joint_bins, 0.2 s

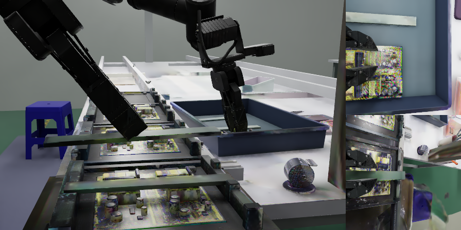R joints -6 -119 71 -154 -84 -20 -37, 260 -331 162, 60 4 -80, 6 -100 0, 24. L joints -71 25 -90 -65 133 35 57, 550 121 31, 25 2 -97, 8 -100 0, 36. Camera 237 -718 254, 17 96 -21, 98 -18 0

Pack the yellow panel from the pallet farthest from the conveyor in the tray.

128 128 128 128 128 128 128 0 129 127 127 131 127 128 126 0
